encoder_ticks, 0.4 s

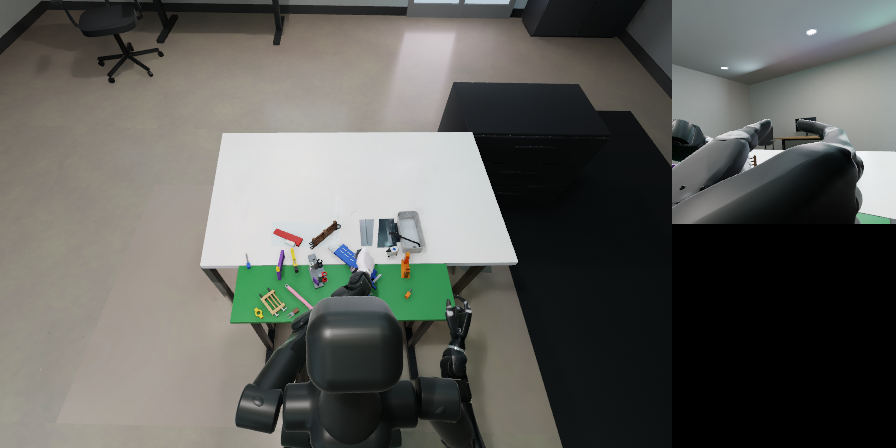R joints 20 -27 -3 -21 38 -15 -23, 317 -379 169, 78 41 47, 50 -87 -6, 24, tips 2 91 167, 2 135 185, -10 96 122, -27 101 119, -48 106 117. L joints -53 -10 -44 37 104 3 -44, 543 -80 16, 45 46 -77, 70 -71 -2, 55, tips -5 91 166, -4 161 173, 7 110 114, 24 113 115, 42 111 114. Camera -88 40 1249, 56 -3 -83, -4 -100 1
2275,1746,2017,1810,2484,1875,1787,24,2,91,167,2,135,185,-10,96,122,-27,101,119,-48,106,117,1444,1931,1542,2470,3230,2085,1543,55,-5,91,166,-4,161,173,7,110,114,24,113,115,42,111,114

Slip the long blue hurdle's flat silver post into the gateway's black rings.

2275,1746,2017,1810,2484,1875,1787,28,2,91,167,2,134,185,-10,96,122,-27,101,119,-48,106,117,1442,1930,1538,2480,3230,2093,1555,10,-5,91,166,-4,161,173,7,110,114,24,113,115,42,111,114
